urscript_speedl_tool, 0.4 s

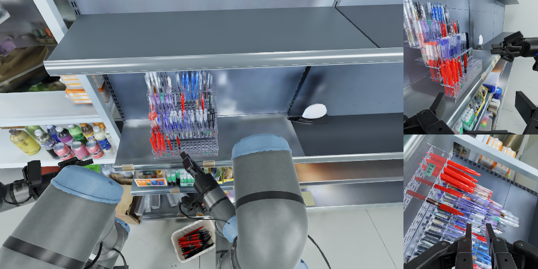R -67 659 421, -54 0 84, -36 -90 -23, 19. L -367 641 351, 87 18 46, 47 0 -88, 88. Camera 1525, -1 78 62, 100 1 0

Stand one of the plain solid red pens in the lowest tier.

speedl(in_tool([0.119, -0.059, 0.045, 0.12, 0.23, 0.07]), a=5) # right
rq_move(197) # right
speedl(in_tool([0.000, 0.000, 0.000, 0.00, 0.00, 0.00]), a=5) # left
rq_move(0) # left
